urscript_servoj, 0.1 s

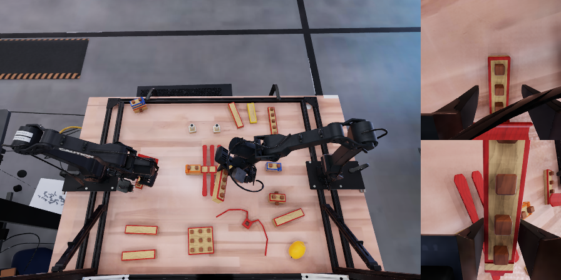R joints -1 95 59 -15 -8 -73, -11 -36 111, -12 62 -78, 31 77 56, 31. L joints -7 67 37 -59 1 100, -19 303 59, 0 0 -100, 29 96 0, 49. Camera -301 15 1024, 42 0 -91, -1 -100 0
servoj([-0.0236, 1.6602, 1.0266, -0.2592, -0.1389, -1.2742]) # right
rq_move(155) # right
servoj([-0.1160, 1.1743, 0.6453, -1.0355, 0.0119, 1.7494]) # left
rq_move(99) # left

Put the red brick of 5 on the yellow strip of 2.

servoj([-0.0070, 1.6749, 1.0782, -0.3564, -0.0683, -1.1124]) # right
rq_move(255) # right
rq_move(98) # left
